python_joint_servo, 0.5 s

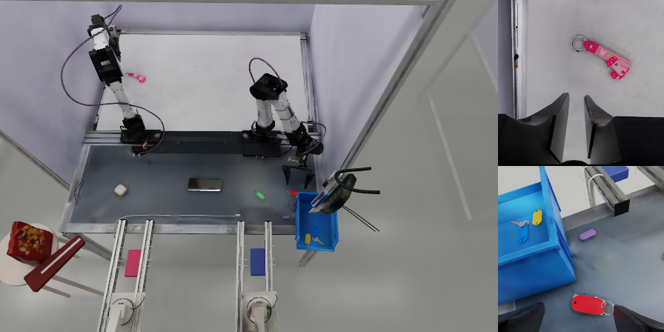R joints -129 83 29 5 54 55, -280 -458 67, -87 22 -44, 32 93 -18, 74. L joints 21 107 95 -54 5 9, 390 451 156, 41 8 -91, 19 -98 0, 16. Camera -867 -251 1406, 45 1 -89, 1 -100 0
right.servo_j([-2.252, 1.444, 0.506, 0.084, 0.951, 0.952])
right.gripper.move(0.074)
left.servo_j([0.373, 1.869, 1.660, -0.949, 0.086, 0.165])
left.gripper.move(0.016)

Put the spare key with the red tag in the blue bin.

right.servo_j([-2.274, 1.487, 0.527, 0.102, 0.970, 0.937])
left.gripper.move(0.017)
